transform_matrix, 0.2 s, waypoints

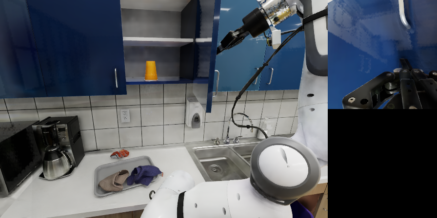R 203 -217 793, 58 57 -57, -70 71 0, 0. Camera -364 86 751, 94 -17 -28, -18 -98 0
matrix: -0.406 -0.704 0.582 0.203 -0.407 0.710 0.575 -0.217 -0.818 -0.004 -0.575 0.793; gripper: 0.000

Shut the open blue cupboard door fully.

matrix: -0.430 -0.639 0.638 0.219 -0.359 0.769 0.529 -0.158 -0.829 -0.001 -0.560 0.787
